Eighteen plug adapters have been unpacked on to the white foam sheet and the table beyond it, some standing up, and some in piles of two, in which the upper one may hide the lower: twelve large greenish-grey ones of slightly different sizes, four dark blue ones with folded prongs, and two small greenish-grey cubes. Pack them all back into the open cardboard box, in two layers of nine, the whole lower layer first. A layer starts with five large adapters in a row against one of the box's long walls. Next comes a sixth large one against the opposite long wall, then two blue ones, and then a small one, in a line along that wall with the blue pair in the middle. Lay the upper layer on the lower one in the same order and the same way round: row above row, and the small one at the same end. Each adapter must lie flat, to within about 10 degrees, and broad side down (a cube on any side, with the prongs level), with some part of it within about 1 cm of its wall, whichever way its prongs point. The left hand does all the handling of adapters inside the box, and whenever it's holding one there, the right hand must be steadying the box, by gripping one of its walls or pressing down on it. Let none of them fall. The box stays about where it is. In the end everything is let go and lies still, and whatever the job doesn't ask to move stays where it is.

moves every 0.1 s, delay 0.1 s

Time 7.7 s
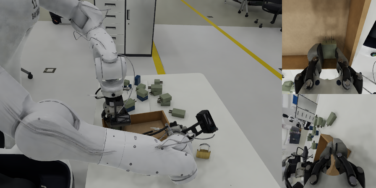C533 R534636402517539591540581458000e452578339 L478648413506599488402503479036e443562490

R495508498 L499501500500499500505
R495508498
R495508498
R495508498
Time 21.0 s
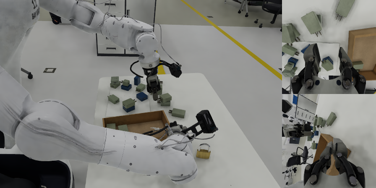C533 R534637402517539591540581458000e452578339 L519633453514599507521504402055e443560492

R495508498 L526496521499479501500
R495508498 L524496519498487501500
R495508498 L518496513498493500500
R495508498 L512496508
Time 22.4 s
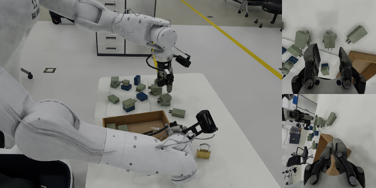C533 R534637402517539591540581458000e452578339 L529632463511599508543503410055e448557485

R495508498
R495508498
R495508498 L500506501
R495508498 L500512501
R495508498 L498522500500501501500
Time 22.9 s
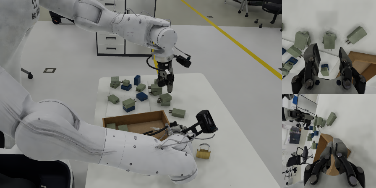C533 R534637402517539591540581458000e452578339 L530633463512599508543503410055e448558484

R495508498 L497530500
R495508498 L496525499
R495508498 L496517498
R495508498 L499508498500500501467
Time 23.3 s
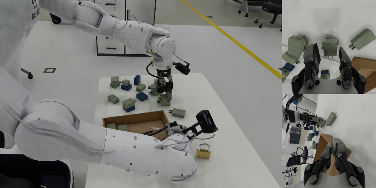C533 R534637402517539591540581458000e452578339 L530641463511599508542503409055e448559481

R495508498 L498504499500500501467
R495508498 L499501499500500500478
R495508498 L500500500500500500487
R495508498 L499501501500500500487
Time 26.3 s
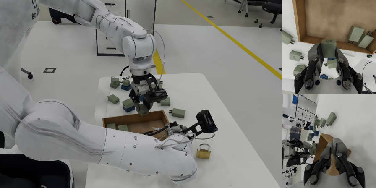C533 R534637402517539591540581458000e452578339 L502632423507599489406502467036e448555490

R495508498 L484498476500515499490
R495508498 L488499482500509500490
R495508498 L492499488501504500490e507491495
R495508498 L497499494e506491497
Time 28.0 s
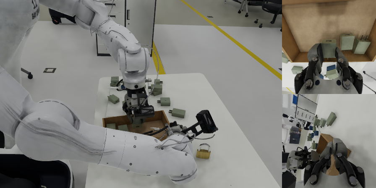C533 R534637402517539591540581458000e452578339 L497643416506599489402504480036e449556483

R495508498 L493516498
R495508498 L491509498
R495508498 L494504498
R495508498 L496502499
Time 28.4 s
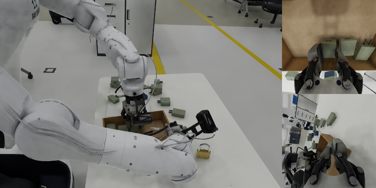C533 R534637402517539591540581458000e452578339 L495648415505599489402503481036e449558482

R495508498 L498501500499499500514
R495508498 L498501499499500500505
R495508498
R495508498
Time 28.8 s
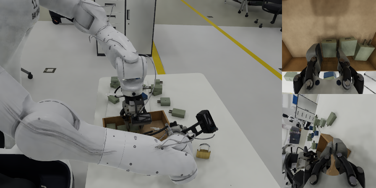C533 R534637402517539591540581458000e452578339 L495648415506599488402503480042e448558483

R495508498
R495508498
R495508498
R495508498
R495508498
R495508498
R495508498
R495508498
R495508498
R495508498
R495508498
R495508498 L500493499
R495508498 L499486498
R495508498 L501475498
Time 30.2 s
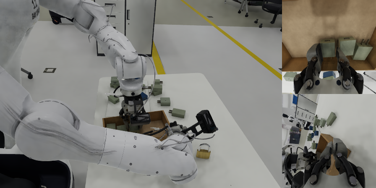C533 R534637402517539591540581458000e452578339 L494646414505599488402503481041e448558484

R495508498 L502467499500498499500
R495508498 L508470510499491499500
R495508498 L511477521498486499500
R495508498 L517487541498478499505
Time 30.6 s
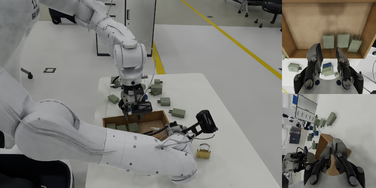C533 R534637402517539591540581458000e452578339 L495636416506599487404503473041e448555489

R495508498 L521492552497473498505
R495508498 L523497560498469498507
R495508498 L521499561498468499505
R495508498 L521500560497467498507
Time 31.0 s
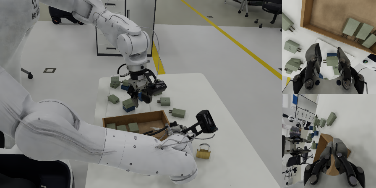C533 R534637402517539591540581458000e452578339 L505632439515598488425504434048e441554502

R495508498 L521500560498467497505
R495508498 L520500560498467497500
R495508498 L520500559498467497500
R495508498 L518500556499470498500
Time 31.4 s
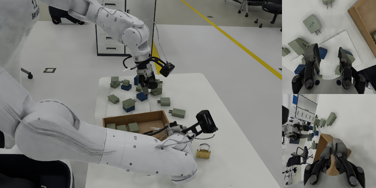C533 R534637402517539591540581458000e452578339 L512632460524597493459504409053e435554510

R495508498 L516500551499474498500
R495508498 L515500542500482498500
R495508498 L512500537500489500500
R495508498 L508500525500494500500
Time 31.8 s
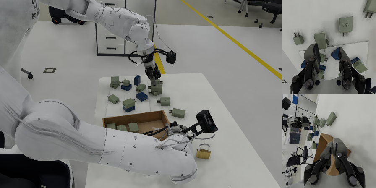C533 R534637402517539591540581458000e452578339 L519632480527596501491503400053e431554514

R495508498 L507499517e498503500
R495508498 L504498507e499504499
R495508498
R495508498
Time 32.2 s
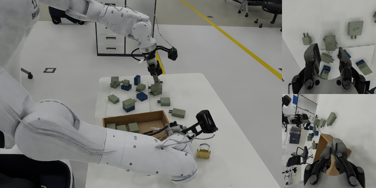C533 R534637402517539591540581458000e452578339 L521632485528596502494504400053e431554514

R495508498
R495508498
R495508498
R495508498
R495508498
R495508498 L500507500
R495508498 L500513500
R495508498 L499523499
R495508498 L498530499
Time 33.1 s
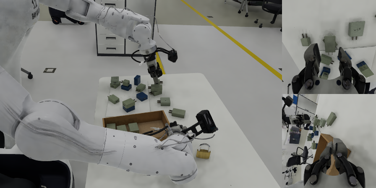C533 R534637402517539591540581458000e452578339 L521636485529596502494504400053e431556512

R495508498 L497526499
R495508498 L497517499
R495508498 L499507499500500500467
R495508498 L499503499500500500467
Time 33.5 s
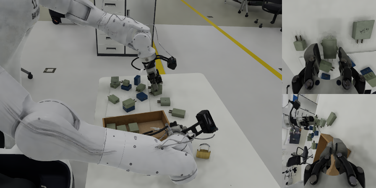C533 R534637402517539591540581458000e452578339 L521643485528596502494504400041e432558510

R495508498 L500501500500500500479
R495508498 L500501500500500500486
R495508498 L500501500500500500486
R495508498 L500501500500500500486
R495508498
R495508498
R495508498
R495508498
R495508498
R495508498
R495508498
R495508498
R495508498 L499494499
R495508498 L499487499
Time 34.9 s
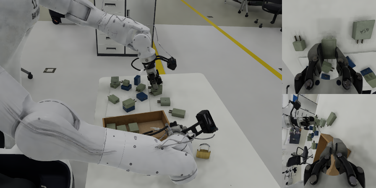C533 R534637402517539591540581458000e452578339 L520643485528596502494504400035e432558510

R495508498 L499479491500506500490
R495508498 L499473482499511500490
R495508498 L495478466500521499490
R495508498 L492485455500528499490
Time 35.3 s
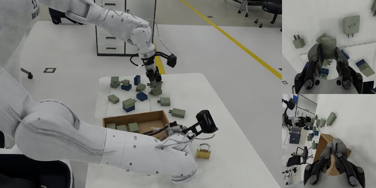C533 R534637402517539591540581458000e452578339 L519636479527596498481503402035e432556512

R495508498 L489493447500531500490
R495508498 L490495444500532499490
R495508498 L489496441500533499490
R495508498 L489496441499533500490e514505479
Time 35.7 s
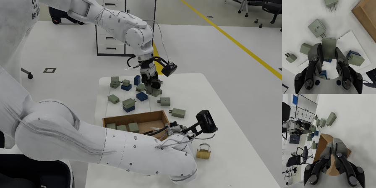C533 R534637402517539591540581458000e452578339 L514633455523596485435503424035e436555508

R495508498 L489496441499533500490e516506475
R495508498 L489496441499532500490
R495508498 L489497446500529499490
R495508498 L492496451500526499490
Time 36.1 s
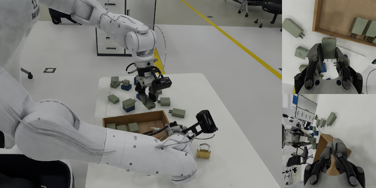C533 R534637402517539591540581458000e452578339 L509633432513596476408503462035e443556498

R495508498 L493497458500518500490
R495508498 L495496463500510499490
R495508498 L496497474500505499490
R495508498 L497498483
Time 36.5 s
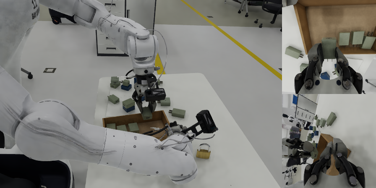C533 R534637402517539591540581458000e452578339 L506632417509596474402503479035e447556490

R495508498 L500499494
R495508498 L501500498
R495508498
R495508498
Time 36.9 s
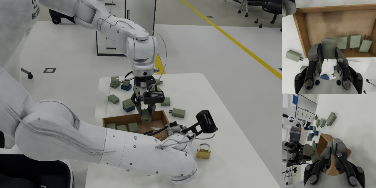C533 R534637402517539591540581458000e452578339 L506632416509596474402503480035e448556488

R495508498
R495508498
R495508498
R495508498
R495508498
R495508498
R495508498 L501506501
R495508498 L501513502
R495508498 L499526502
R495508498 L498536501
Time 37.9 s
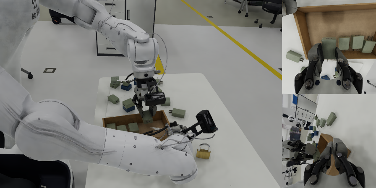C533 R534637402517539591540581458000e452578339 L508635416510596474402505479035e448557487

R495508498 L495534500
R495508498 L493527499
R495508498 L491516498
R495508498 L489508499
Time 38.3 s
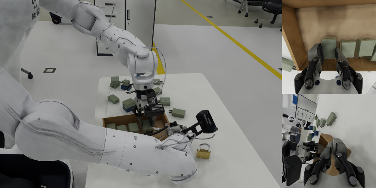C533 R534637402517539591540581458000e452578339 L507646416510596474402504479035e447560484

R495508498 L493503499
R495508498 L497502501
R495508498 L499502501500500501514
R495508498 L499502501500500501505
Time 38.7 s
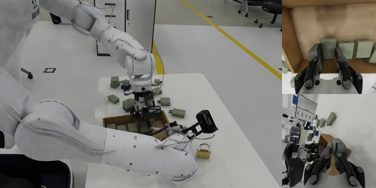C533 R534637402517539591540581458000e452578339 L505647416509596474402504479036e446561484

R495508498
R495508498 L498500499
R495508498 L498500499
R495508498
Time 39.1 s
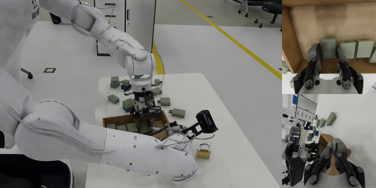C533 R534637402517539591540581458000e452578339 L505648416509596474402503479040e446561484

R495508498
R495508498
R495508498
R495508498
R495508498
R495508498
R495508498
R495508498
R495508498
R495508498 L500494500
R495508498 L500488500
R495508498 L502478500
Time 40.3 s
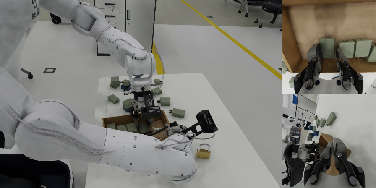C533 R534637402517539591540581458000e452578339 L504647416508596474402502480040e446561485

R495508498 L503470500
R495508498 L507473502499494498500
R495508498 L510480504498489498500
R495508498 L519488512497481499506
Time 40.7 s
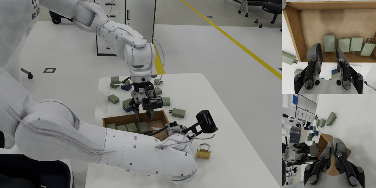C533 R534637402517539591540581458000e452578339 L505637416510596473404503474040e446559488

R495508498 L528491517497475498506
R495508498 L537497525497471498509
R495508498 L543501528496469498506
R495508498 L545503530497468497507
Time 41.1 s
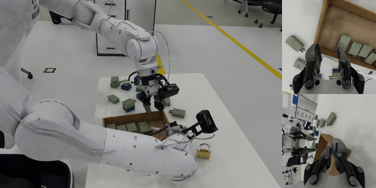C533 R534637402517539591540581458000e452578339 L518634424523594475420504440048e445559490

R495508498 L542503527497468497505e498509488
R495508498 L536502522497472497500e500509485
R495508498 L531503518497474497500
R495508498 L527502514499482497500
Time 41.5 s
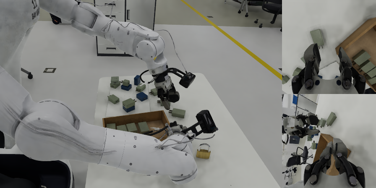C533 R534637402517539591540581458000e452578339 L534635436536592485454503411054e445562487

R495508498 L524502512500489498500
R495508498 L519499509500494499500
R495508498 L514498507500497499500
R495508498 L508498502
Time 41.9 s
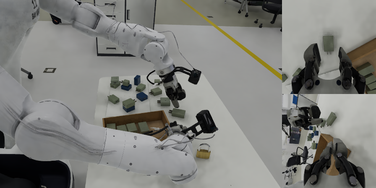C533 R534637402517539591540581458000e452578339 L543636442540591490468504405054e447561482

R495508498 L504498500
R495508498 L502498498
R495508498 L502498499
R495508498 L502498499
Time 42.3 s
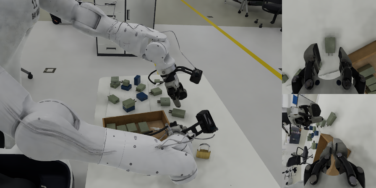C533 R534637402517539591540581458000e452578339 L543636442540591490468504405054e447560481

R495508498 L501498499
R495508498 L501498499
R495508498
R495508498
R495508498
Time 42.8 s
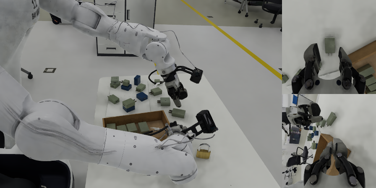C533 R534637402517539591540581458000e452578339 L544635441541591490468504405054e448560480

R495508498
R495508498 L500507500
R495508498 L500514500
R495508498 L498526500
R495508498 L497535500500502501500
R495508498 L495529499
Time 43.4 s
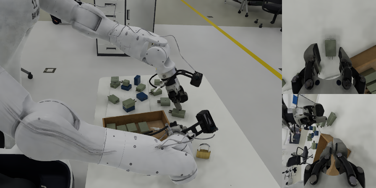C533 R534637402517539591540581458000e452578339 L544644442541590489467503405054e448561477

R495508498 L496519499
R495508498 L498509498501500500466
R495508498 L498504500501500501466
R495508498 L499502499500501500478
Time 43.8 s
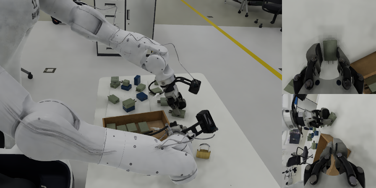C533 R534637402517539591540581458000e452578339 L544648442541591489468503405039e448561473

R495508498 L499502499500501500486
R495508498 L498502500500500500486
R495508498 L498502500500500501486
R495508498 L498502500
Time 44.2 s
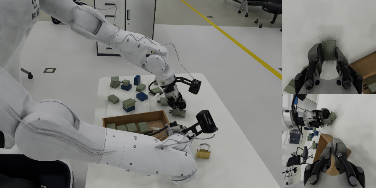C533 R534637402517539591540581458000e452578339 L544648441541591489467503405035e448561472

R495508498 L498502500
R495508498 L498502500
R495508498 L498502500
R495508498 L499502500
R495508498 L499502500
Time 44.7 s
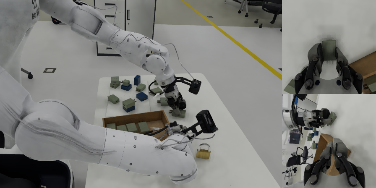C533 R534637402517539591540581458000e452578339 L544648441541591489467503406035e448561472

R495508498 L499501500
R495508498 L498501501
R495508498 L498501500
R495508498 L499494501
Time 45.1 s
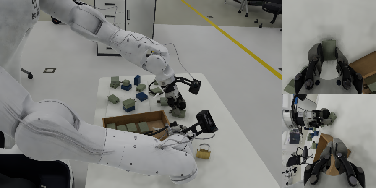C533 R534637402517539591540581458000e452578339 L544648441540591489467503406035e448561473

R495508498 L499487501
R495508498 L498472497500505499490
R495508498 L496462492500509498490
R495508498 L488466486500522498490
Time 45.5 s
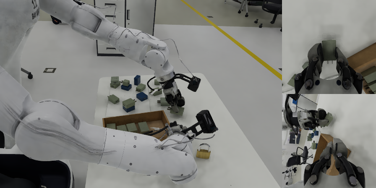C533 R534637402517539591540581458000e452578339 L541640440538591487461503408035e447561479

R495508498 L481475482500534498490
R495508498 L473484477500538498490
R495508498 L468488473500539499490
R495508498 L468492472500536499490
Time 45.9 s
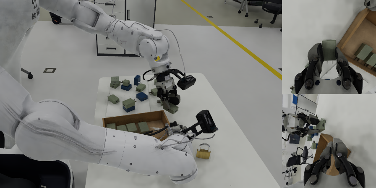C533 R534637402517539591540581458000e452578339 L531634431528591470424502435035e446560487

R495508498 L473493475500532498490e502498499
R495508498 L477494478500525498490e501500498
R495508498 L479494478499518499490
R495508498 L484496483500511499490
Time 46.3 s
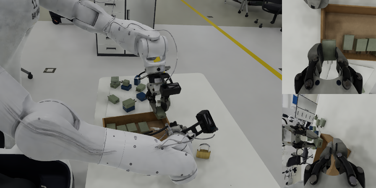C533 R534637402517539591540581458000e452578339 L518633420512591460403502475035e446559487

R495508498 L490496488500505499490
R495508498 L496497494
R495508498 L499498497
R495508498 L501498499
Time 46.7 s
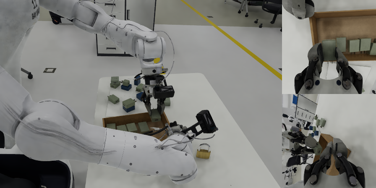C533 R534637402517539591540581458000e452578339 L515632417511591460402503479035e446559487

R495508498 L501498499
R495508498 L501498499
R495508498 L501498499
R495508498 L501498499
R495508498
R495508498
R495508498
R495508498 L503505501
R495508498 L504512502
